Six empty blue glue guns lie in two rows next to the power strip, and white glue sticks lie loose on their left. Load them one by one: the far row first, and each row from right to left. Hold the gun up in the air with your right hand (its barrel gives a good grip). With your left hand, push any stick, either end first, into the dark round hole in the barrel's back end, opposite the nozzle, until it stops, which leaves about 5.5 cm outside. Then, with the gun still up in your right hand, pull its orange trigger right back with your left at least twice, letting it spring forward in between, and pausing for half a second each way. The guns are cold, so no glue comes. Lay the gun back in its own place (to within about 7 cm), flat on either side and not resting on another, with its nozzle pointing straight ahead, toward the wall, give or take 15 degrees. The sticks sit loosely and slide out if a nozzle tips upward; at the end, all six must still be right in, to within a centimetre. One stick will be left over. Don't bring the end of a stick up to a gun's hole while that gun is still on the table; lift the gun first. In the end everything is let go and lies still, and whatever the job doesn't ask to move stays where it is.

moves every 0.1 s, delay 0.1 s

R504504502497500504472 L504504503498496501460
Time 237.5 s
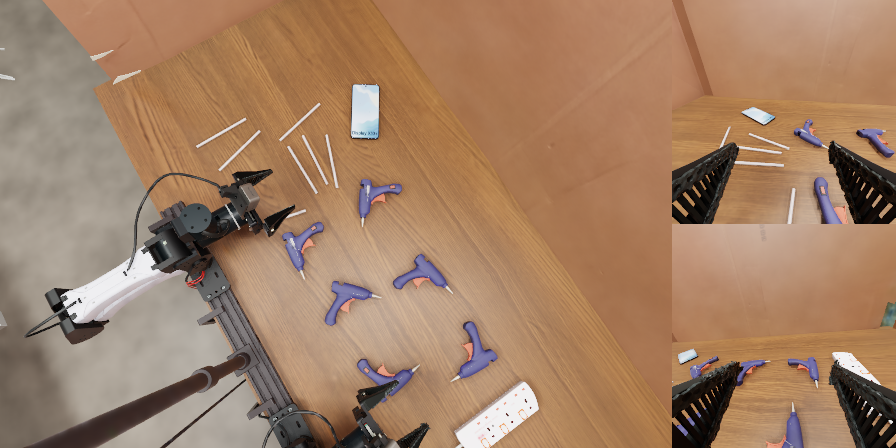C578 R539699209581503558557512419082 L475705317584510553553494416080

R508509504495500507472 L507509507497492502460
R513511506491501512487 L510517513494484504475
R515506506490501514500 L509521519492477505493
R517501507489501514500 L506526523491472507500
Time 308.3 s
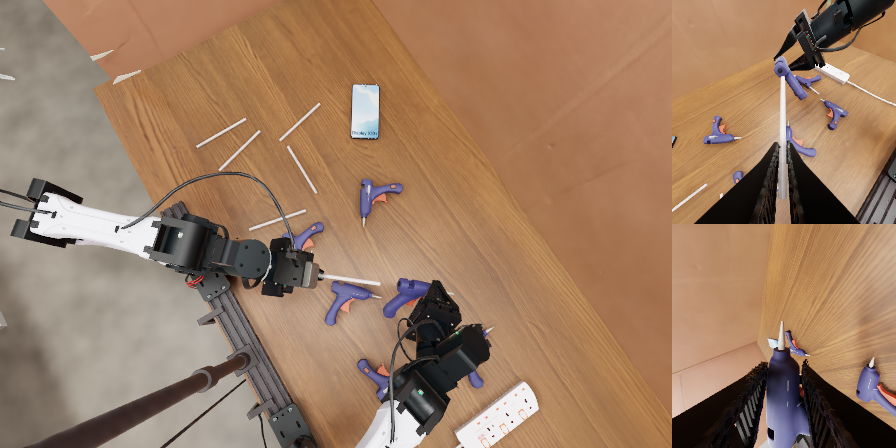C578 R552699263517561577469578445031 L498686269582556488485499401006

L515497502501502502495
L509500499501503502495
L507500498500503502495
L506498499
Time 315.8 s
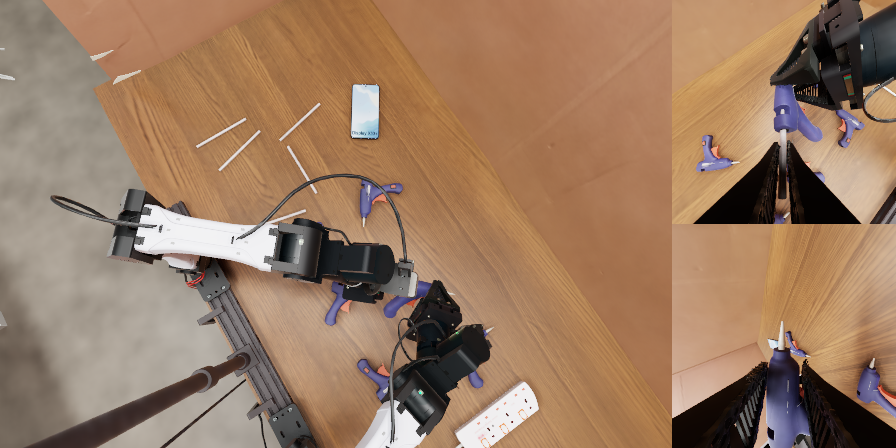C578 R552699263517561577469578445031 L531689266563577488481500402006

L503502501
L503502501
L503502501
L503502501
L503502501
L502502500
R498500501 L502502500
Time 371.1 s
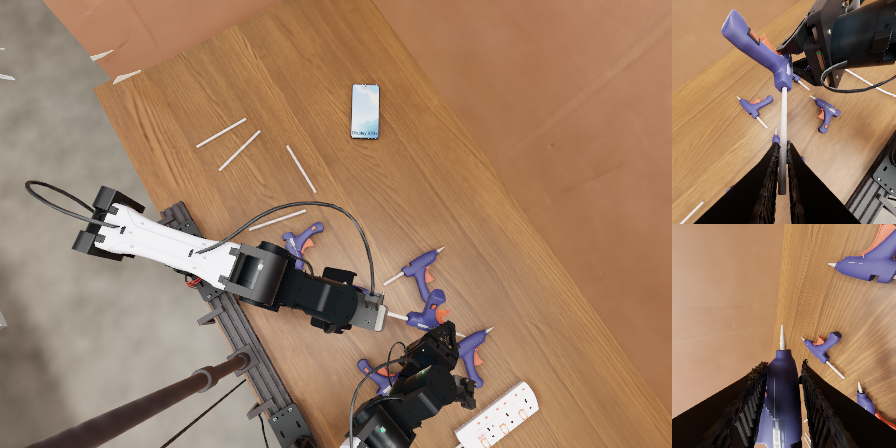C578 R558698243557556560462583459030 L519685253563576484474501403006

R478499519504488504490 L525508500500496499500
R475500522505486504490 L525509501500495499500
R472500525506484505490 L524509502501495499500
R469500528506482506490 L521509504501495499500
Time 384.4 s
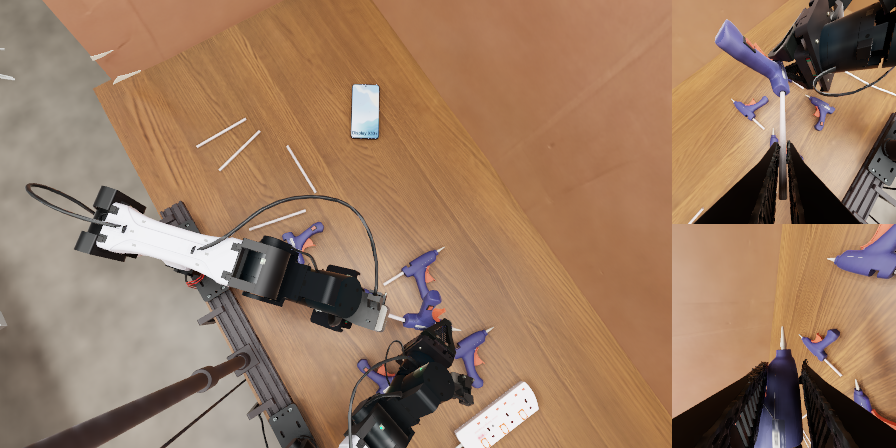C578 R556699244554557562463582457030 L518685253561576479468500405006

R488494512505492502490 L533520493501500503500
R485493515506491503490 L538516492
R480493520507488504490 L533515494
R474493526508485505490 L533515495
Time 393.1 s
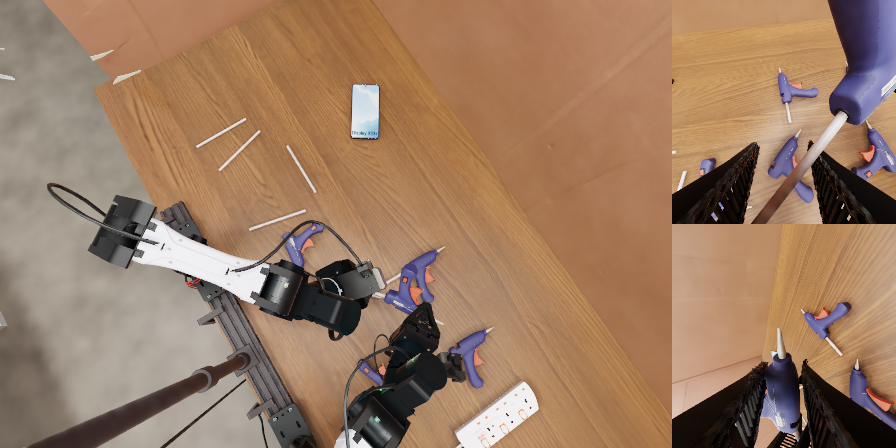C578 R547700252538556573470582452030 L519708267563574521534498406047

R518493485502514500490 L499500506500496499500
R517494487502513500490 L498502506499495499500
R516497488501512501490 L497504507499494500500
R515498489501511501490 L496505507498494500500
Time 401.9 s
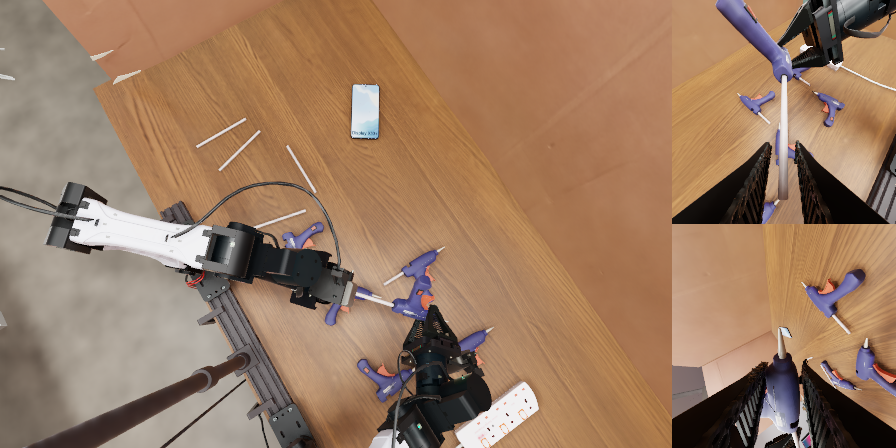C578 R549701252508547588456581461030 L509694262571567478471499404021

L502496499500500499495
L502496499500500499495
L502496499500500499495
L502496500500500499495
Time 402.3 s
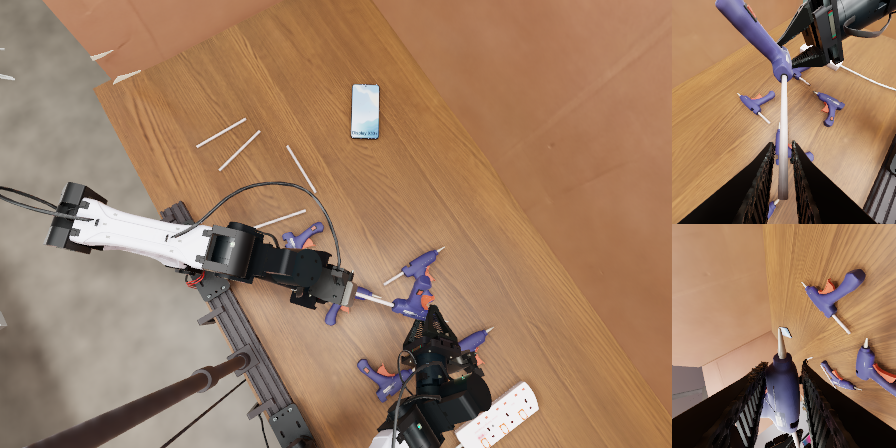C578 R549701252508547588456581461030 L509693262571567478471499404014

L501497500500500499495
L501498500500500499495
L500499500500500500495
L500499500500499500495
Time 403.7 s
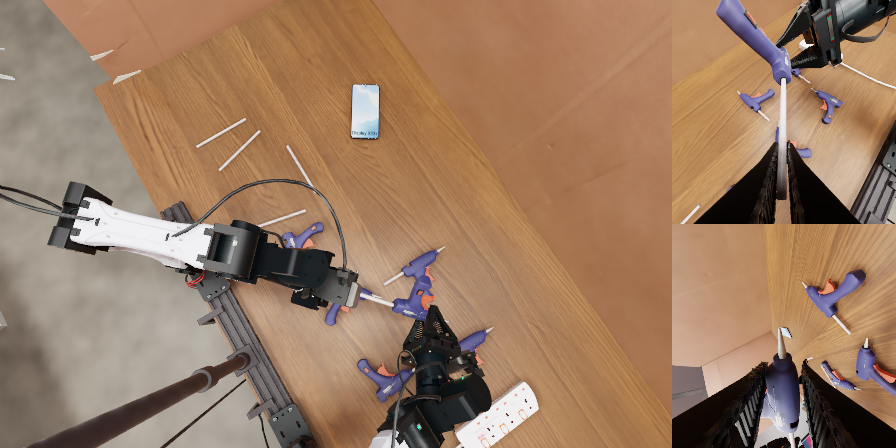C578 R549701252509547588457581461030 L510691262567571478470499404006

L507502500
L508502499
L509502499
L507502499
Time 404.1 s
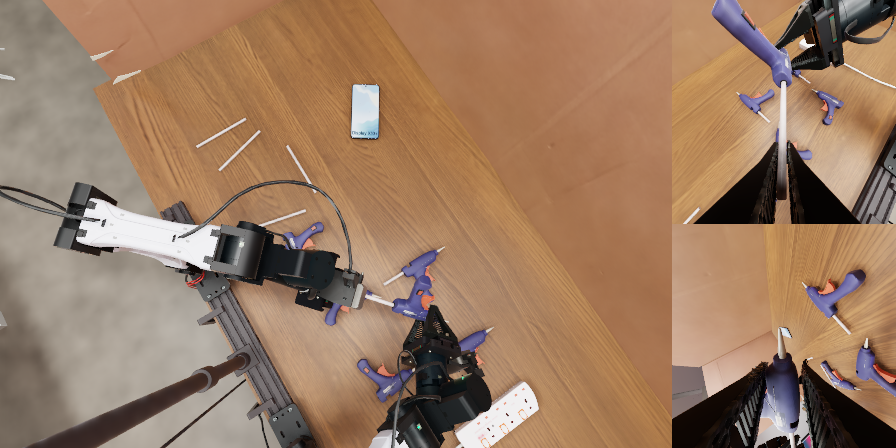C578 R549701252509547588457581461030 L512691261567571479470499405006

L507502499500501500500
L508502498
L508502498
L505501499
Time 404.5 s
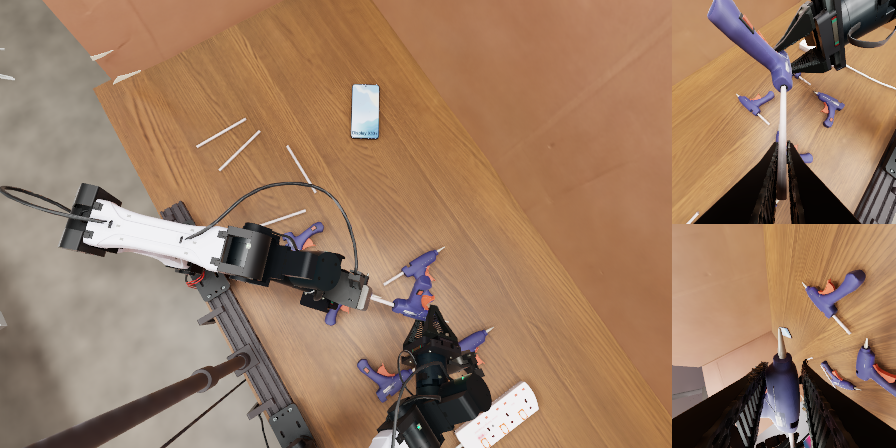C578 R549701252509547588457581461030 L514692261566572478470499405006

L502501500
hold
hold
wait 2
L503501502
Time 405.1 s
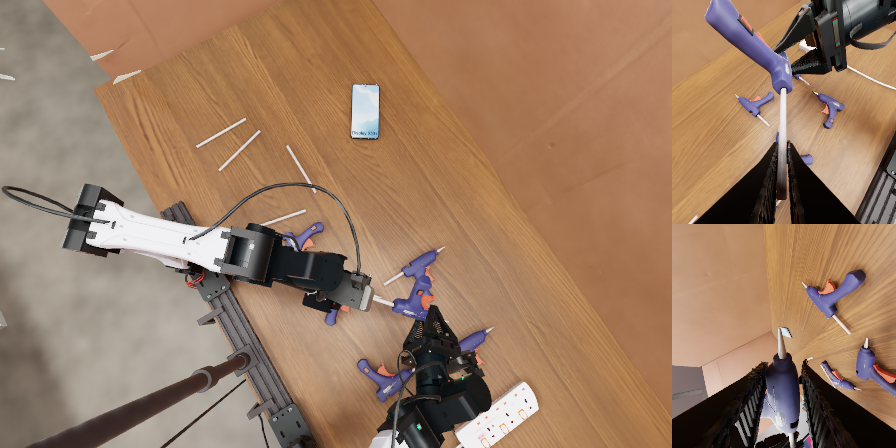C578 R549701252509547588457581461030 L515692261567571478470499405006

L504502503
L506501502
L508501501
L516501499
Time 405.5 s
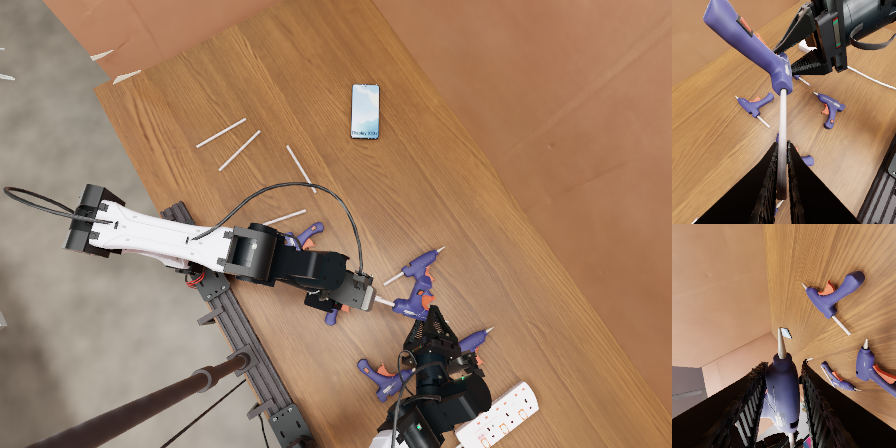C578 R550701252509547588457581461030 L516692260566572478469499405006

L521502497
L520502497
L516502497
R498500501 L515502497
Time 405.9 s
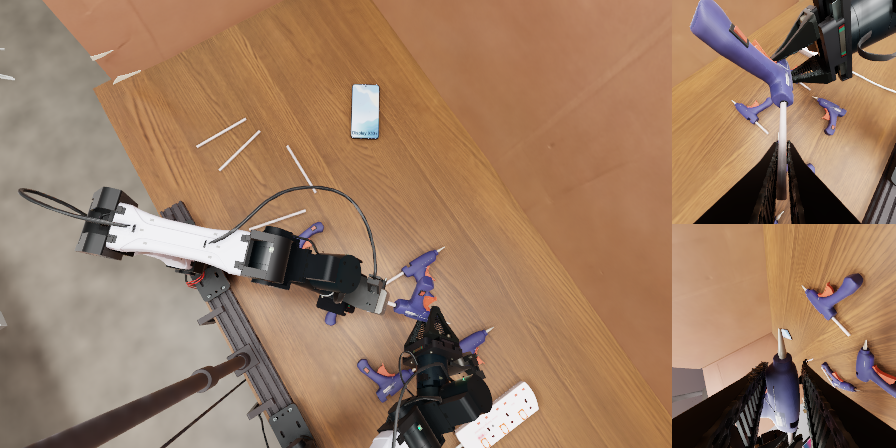C578 R550701251510547588456581462030 L522693259566572476468498405006

R498500502 L514502497
R498500501 L512502497
R498500501 L508501499
R498500501 L507501500
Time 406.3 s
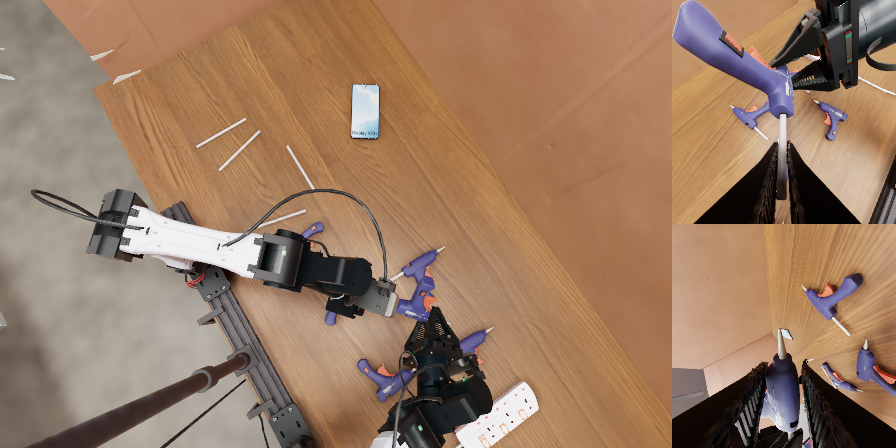C578 R550701251510547588456581462030 L525694257565572476467498405006

R498501501 L508501500
L511501499
L510501499
L507500500
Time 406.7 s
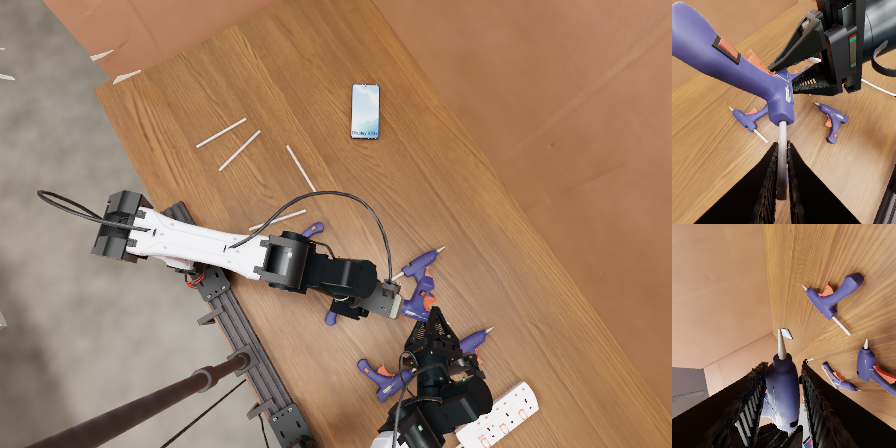C578 R550701251510547588456581462030 L527695257565572476467498406006

L504500501
L504499502
L504499502
L504499501
L504499501
L504499502
R498501501 L503499502
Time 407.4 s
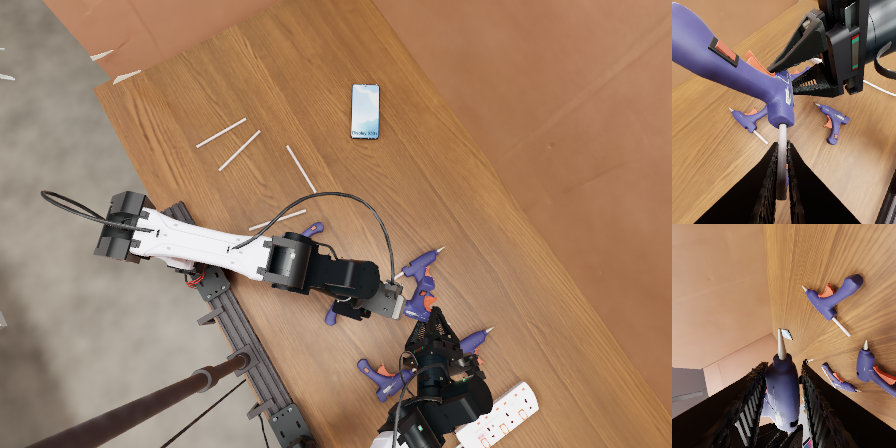C578 R551701251511547588456581462030 L528695257565572476468498405006

R498500501 L503499502
R497501501 L502499502
R497500501 L502499502
R497500501 L502499501
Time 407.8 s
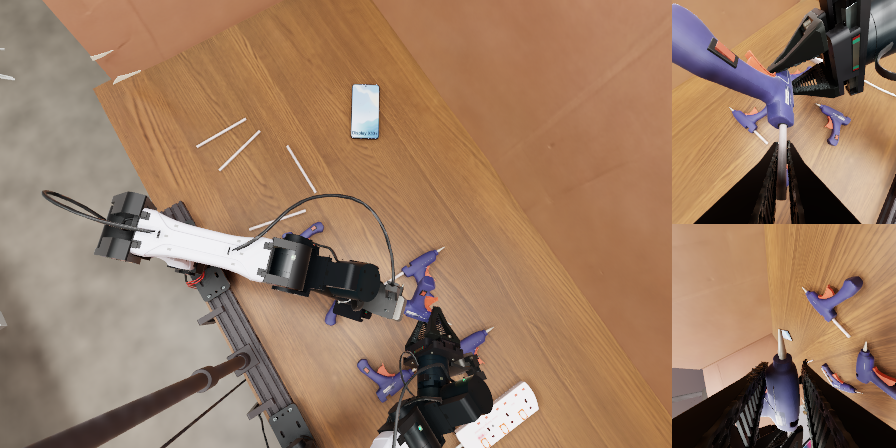C578 R551701251511547587457581462030 L528695256566572477468499405006

R497500501
R497500501
R497500501
R497500501
R497500501
R497500501
R497500501
R497500501
R497500501
R497500501 L501499501501500500530
R497500501 L501499501501500500530
R503502499 L497501500500501501516
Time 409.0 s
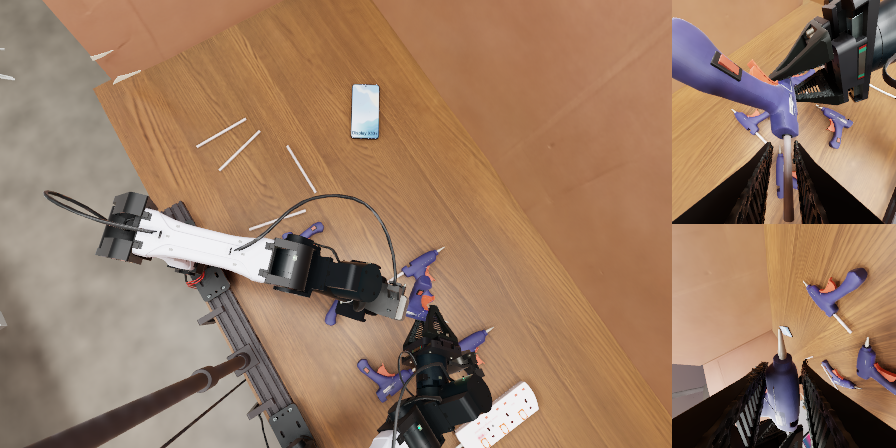C578 R548700252506545589457582461030 L530694257567571480471501404035

R508503496498504499490 L495503497499503501500
R508504496498504499490 L495502497499503501500
R508503497498504499490 L495503497499502502500
R507503497498503499490 L490491499499503501520
R506504497498502499490 L486479500498503501520
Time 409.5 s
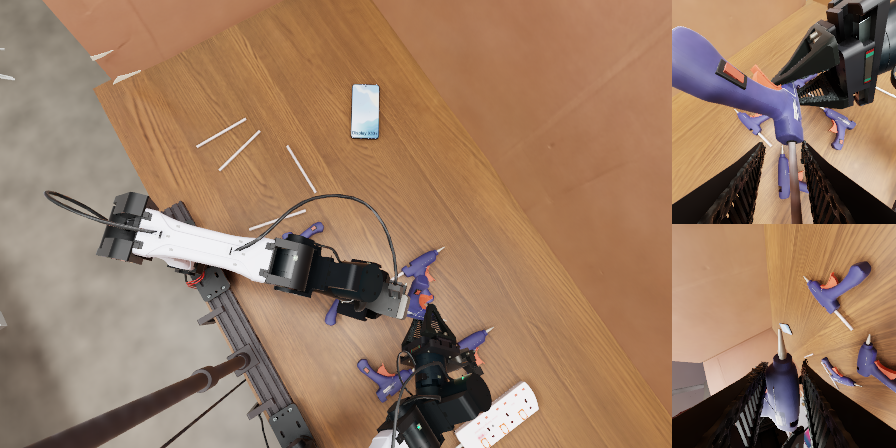C578 R548700252506545589457582461030 L529695257566572480470500404046

R501506500498495499490 L485472500493507496510
R495508503499487498490 L487465500487510490500
R491505507501480497490 L486476502484513488500
R493495511505476493490 L482497501484516491500
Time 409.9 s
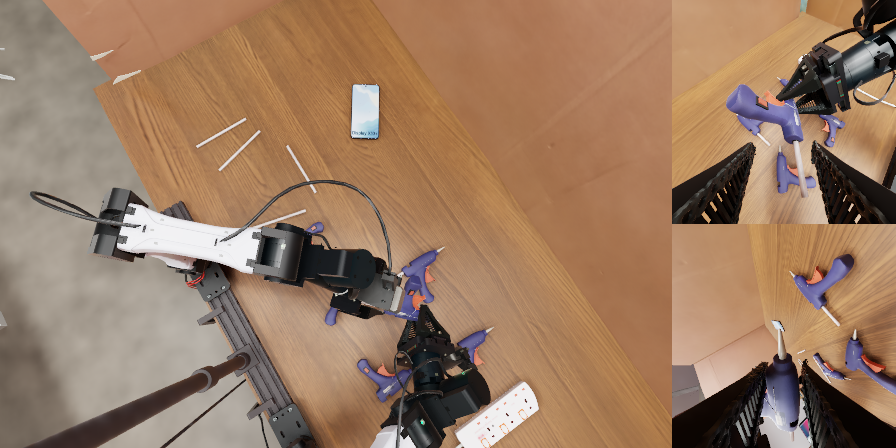C578 R543707252491550586457576452030 L527685261572562468465493407056

R494489512507474490490 L480513500485518493526
R493490512508473490490 L479516499485519492526
R493491512509473489490 L478513499486520490512
R493491512510473488490 L477509498487520489500
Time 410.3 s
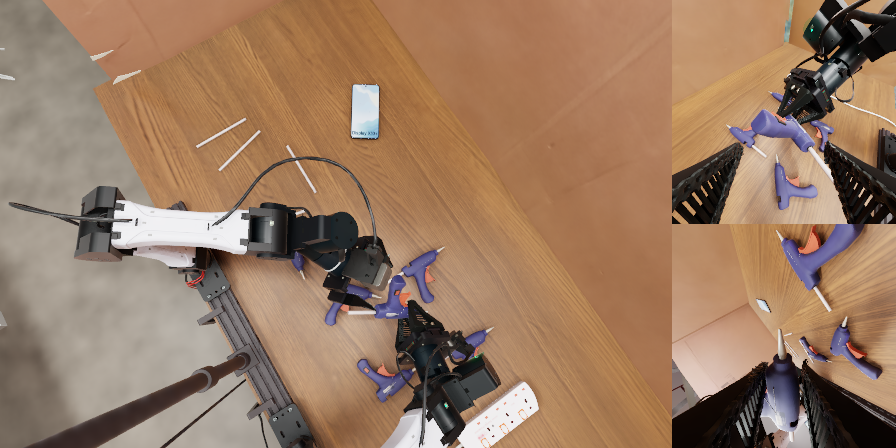C578 R539709254470549582467575443030 L525688264574549453454485412081

R498490511511480488490 L480507494491517493500
R499490511511482488490 L480507493492515494500
R497491511509484490490 L483504494494513493500
R497494511508484492490 L483507498494512493500
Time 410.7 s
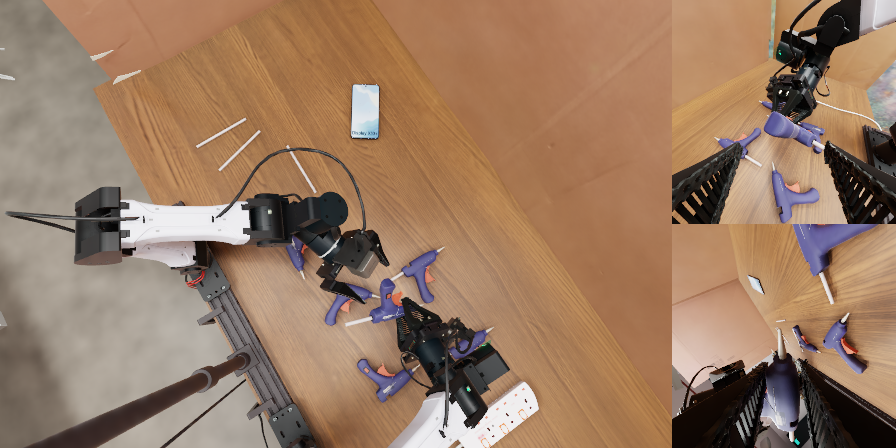C578 R537709255457546577480579442030 L522689266572537441443484420081

R498495510508486492490 L484507497495511494500
R499496510508487492490 L485508498495511495500
R498495509507487493490 L485509499495510496500
R498495509506489494490 L487511500496509497500
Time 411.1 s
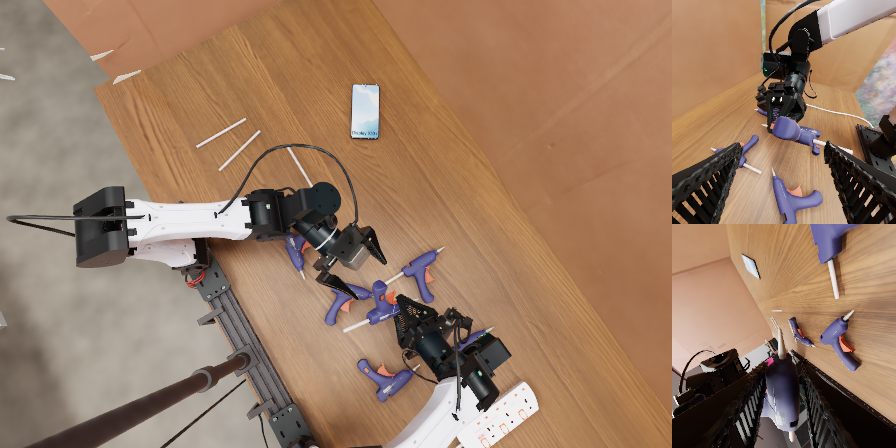C578 R535709256447545572488580441030 L520688267571527435436487425081

R501496508506492494490 L489513497497507500500
R503495507506496495490 L490513495498506502500
R503494506504498496490 L492512496498504502500
R503494506503498497490 L493512497499503502500
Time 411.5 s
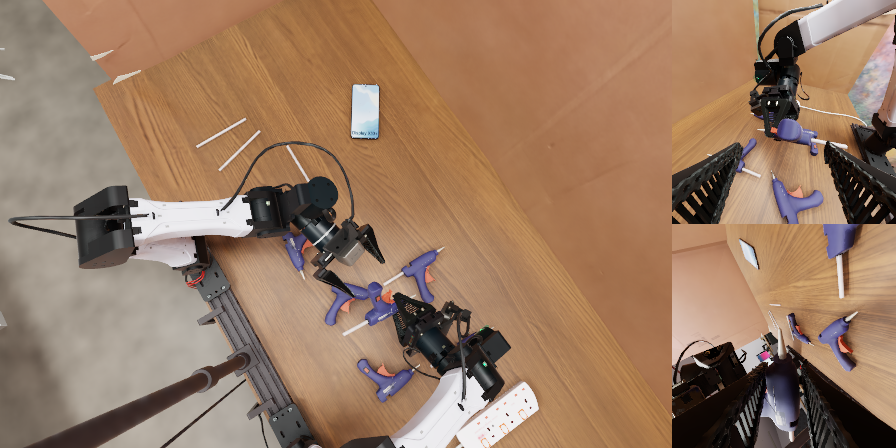C578 R535709257445545570495582443030 L519688267569524431432487428081

R502494505503499498490 L493513497499503503500
R502496504502499498490 L495510498499502502500
R501498502 L497506499
R501499502 L498503500
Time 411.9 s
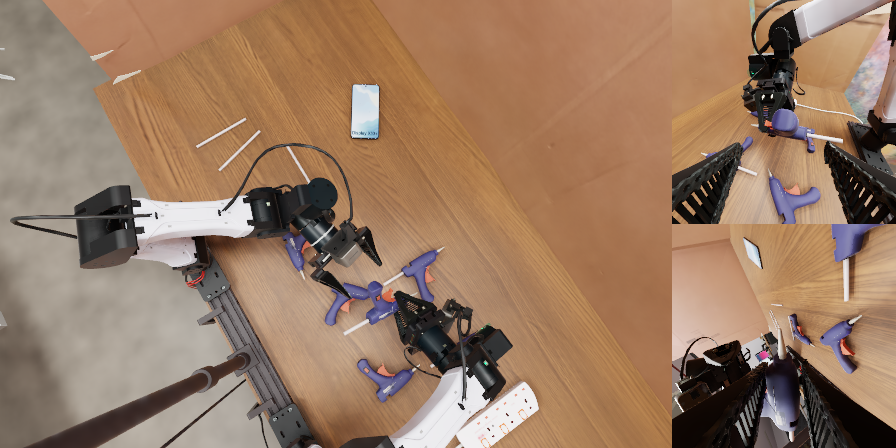C578 R535708258445544571497584445030 L518691266567525430431485429081

hold
hold
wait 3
L506502494
L512504489
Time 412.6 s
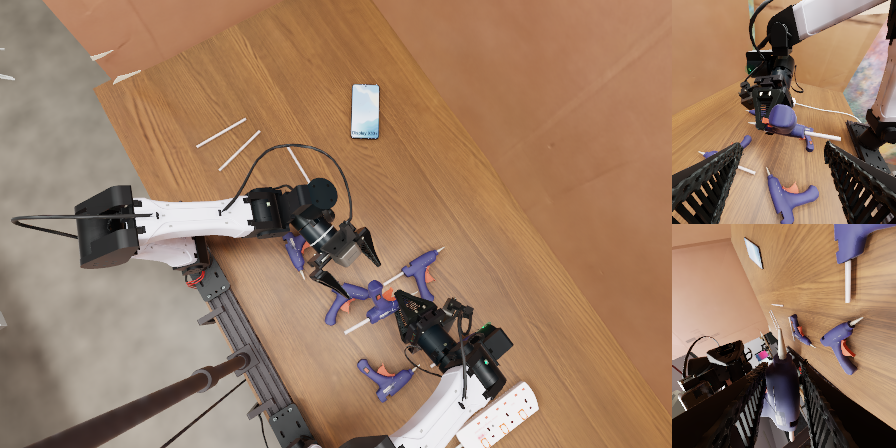C578 R535708258445544571497584445030 L518691266567524429430486430081

L516508484499498501500
L517509483499497502500
L516508485498496503500
L514508489498496504500
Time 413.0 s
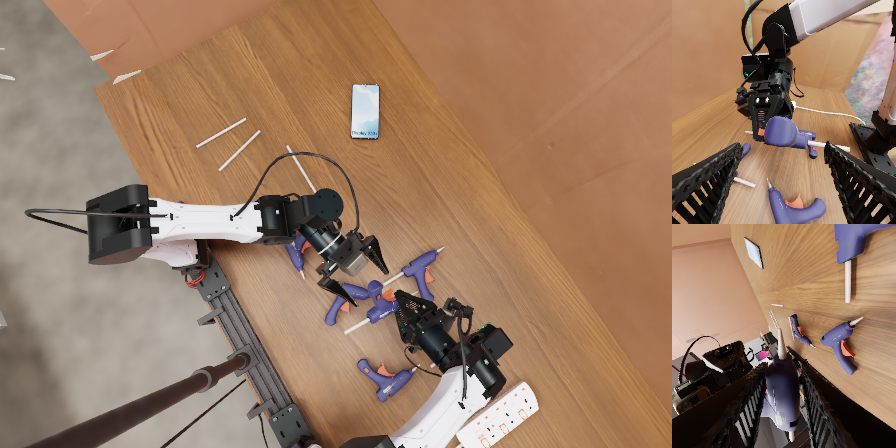C578 R535708258445544571497584445030 L523693261567522429430487430081

L511506493499496504500
L510503494499497503500
L511500493
L511499492
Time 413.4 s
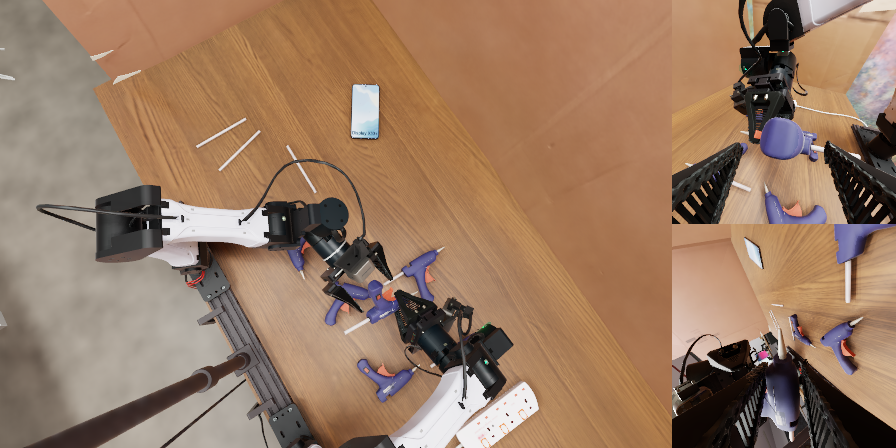C578 R535708258445544571497584445030 L524696259567524429431484429081

L512498492
L513495493500497499500
L512494494500497499500
L511492496500497498500
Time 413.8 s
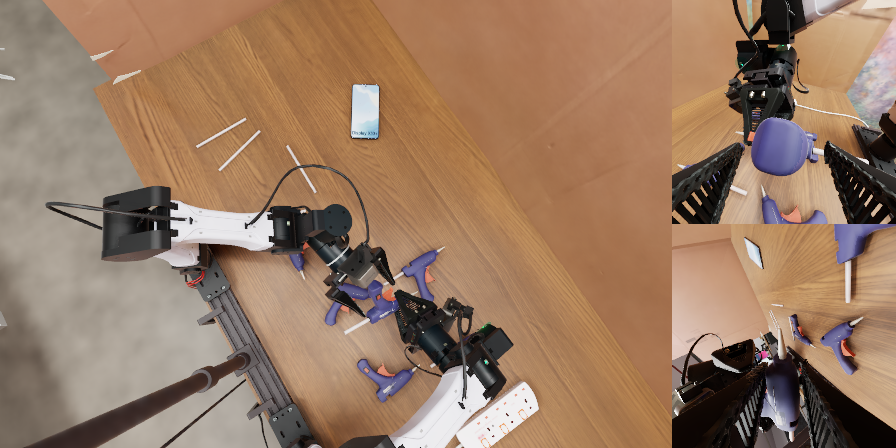C578 R535708258445544571497584445030 L525698257567525430431483429081

L510491498500498498500
L508491498
L508491498
L508491498
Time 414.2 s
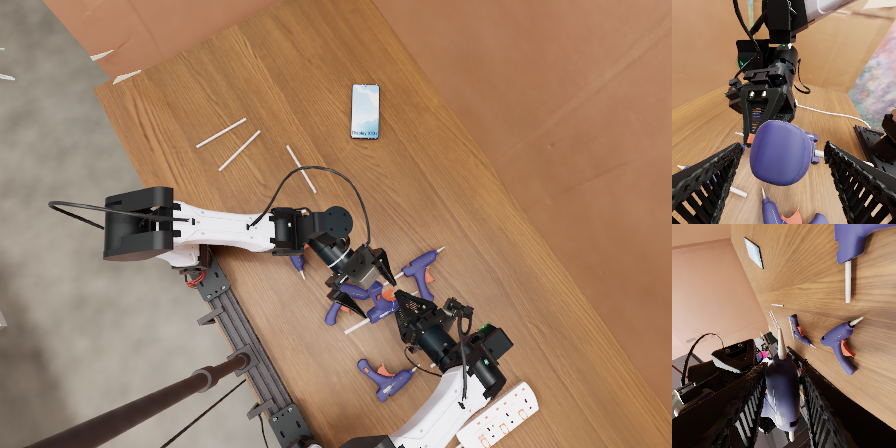C578 R535708258445544571497584445030 L526697257567524430432484429081

L507492499
L505494499500499499460
L503496500500499500460
L501498500500499500460
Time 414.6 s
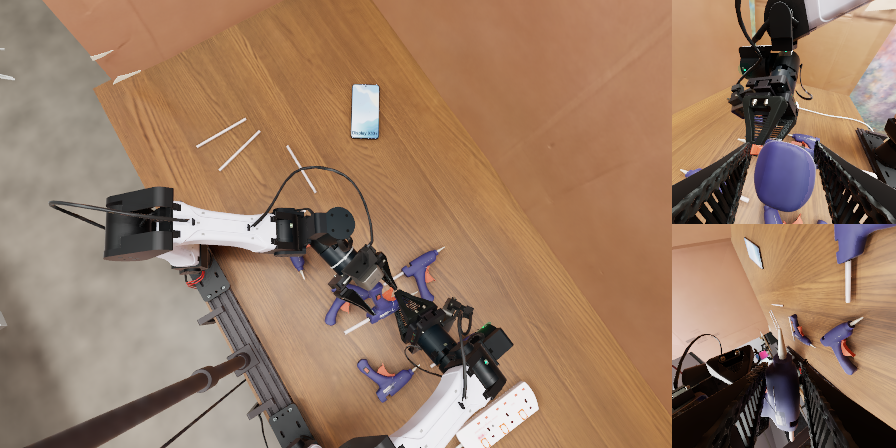C578 R535708258445544571497583445030 L528696257569524432433485427043

L499498498499501500474
L501499500500500499486
L501499501500499499488
L501499501500499499488
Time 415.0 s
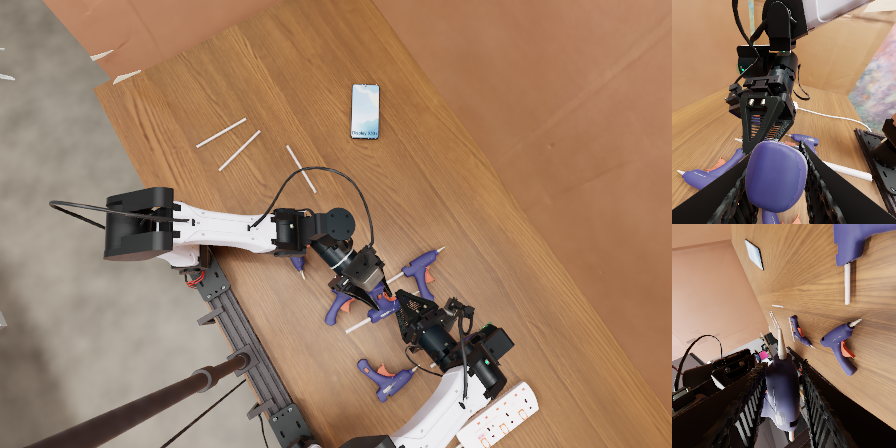C578 R536708258445545571497584445030 L528696256568523430432484429030

L501499501500499499488
hold
hold
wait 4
L500500501500499500540
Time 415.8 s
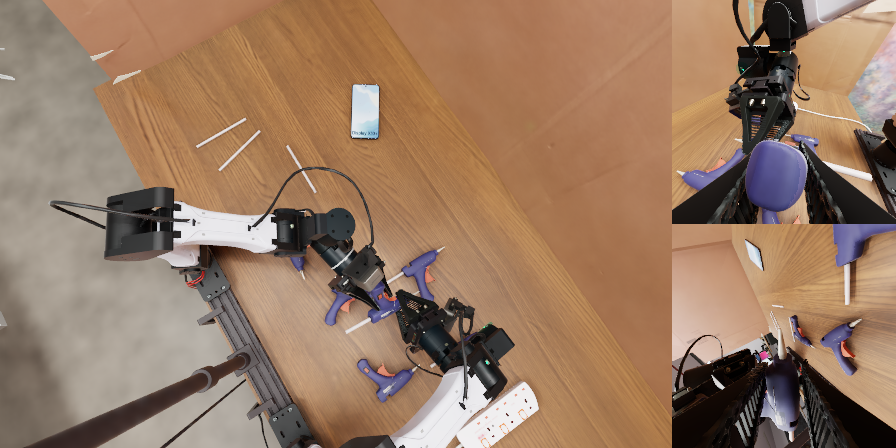C578 R536708258445544571497584445030 L528695256568522430432485428038

L500500501500500500540
L498504500500500502526
R503500498 L496504498500502503500
R503500498 L496503498500502503500
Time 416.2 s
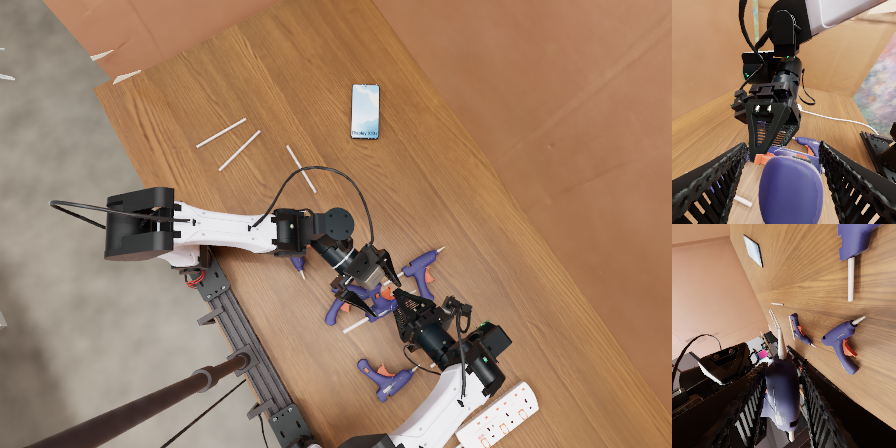C578 R534708259444544570497583445030 L529696257570523432434485427071

R503500498 L497501498
R503500498 L498498498
R502500498 L498497498
L498497498
L499497499
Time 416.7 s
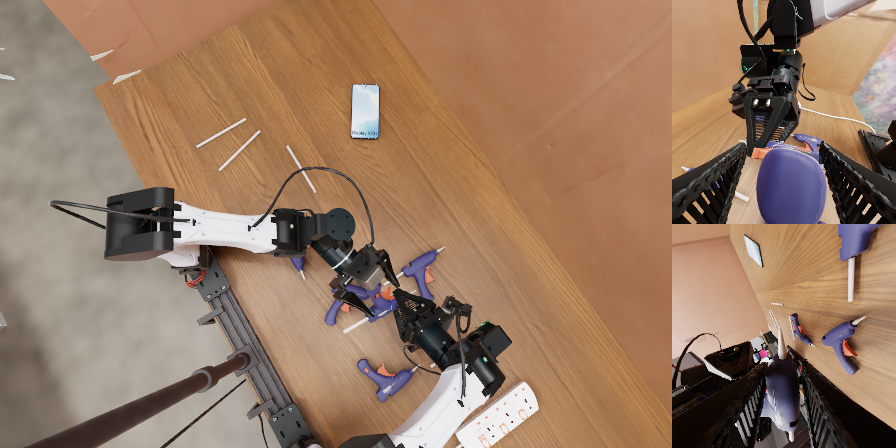C578 R534708259444544570497584445030 L528696257569524432434483427071

L499496499
L500496500
L500497500500500499460
L501497500500500499460
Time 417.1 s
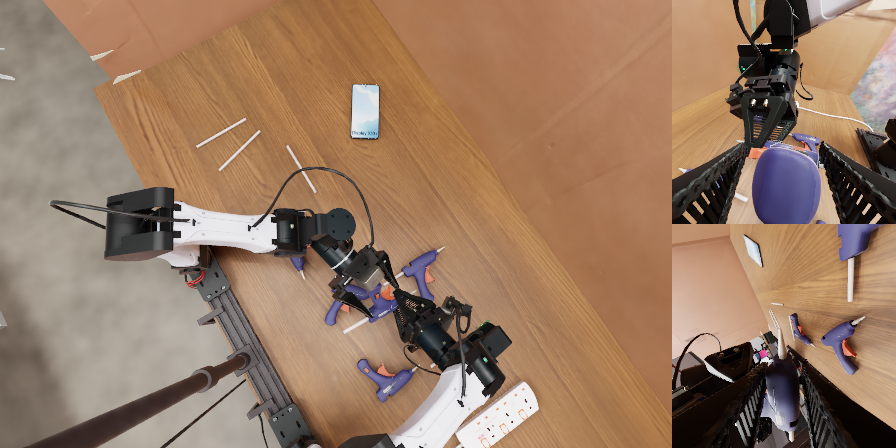C578 R534708259444544570497584445030 L528696257568524431433484428051

L500498500500500499467
L502498502500499499484
L502499503500498499487
L502499502500498499487
